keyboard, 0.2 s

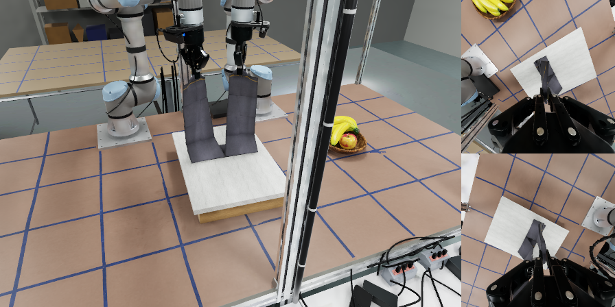R -125 399 1107, 1 100 1, -71 0 70, 12. L 34 400 1152, -2 100 0, -21 0 -98, 12. Camera 815, 0 55 83, 100 0 0

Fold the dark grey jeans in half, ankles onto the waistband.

R> a11 r36 w13 q6 l2 x12 L> a15 r35 w12 k1 e6 j2 x11
